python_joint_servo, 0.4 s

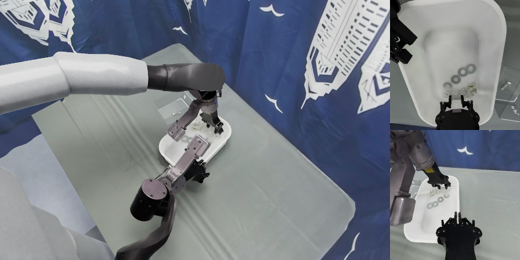R joints -1 7 -36 -106 33 40 -41, 447 -25 62, 78 15 -61, 14 -99 -7, 3. L joints -74 -3 104 -20 34 -50 -42, 586 71 17, 14 -5 -99, -8 100 -6, 31. Camera 235 -243 754, 34 40 -85, 76 -65 0
right.servo_j([-0.012, 0.130, -0.633, -1.852, 0.578, 0.693, -0.721])
right.gripper.move(0.003)
left.servo_j([-1.294, -0.048, 1.822, -0.351, 0.597, -0.879, -0.725])
left.gripper.move(0.031)

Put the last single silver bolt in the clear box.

right.gripper.move(0.000)
left.servo_j([-1.424, 0.155, 1.729, -0.736, 0.395, -0.765, -1.037])
left.gripper.move(0.020)
